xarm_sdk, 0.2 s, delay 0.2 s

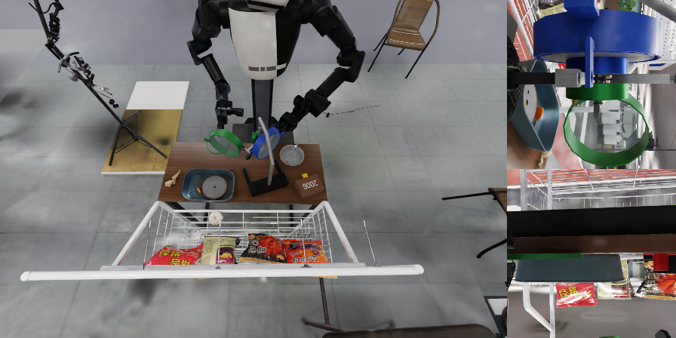R 255 -253 18, 100 -9 0, 0 0 100, 13. L 391 22 169, 68 -73 -5, -73 -68 0, 11. Camera 955 -73 953, -46 1 -89, 3 100 0
right.set_servo_cartesian([254.6, -252.9, 18.4, 89.9, 0.1, 85.1])
right.set_gripper_position(119)
left.set_servo_cartesian([391.1, 22.1, 169.0, -177.1, -87.1, -49.8])
left.set_gripper_position(104)

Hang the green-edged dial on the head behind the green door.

right.set_servo_cartesian([255.3, -252.9, 26.3, 89.8, 0.1, 85.1])
right.set_gripper_position(0)
left.set_servo_cartesian([391.3, 22.2, 169.0, -176.4, -87.1, -50.6])
left.set_gripper_position(0)
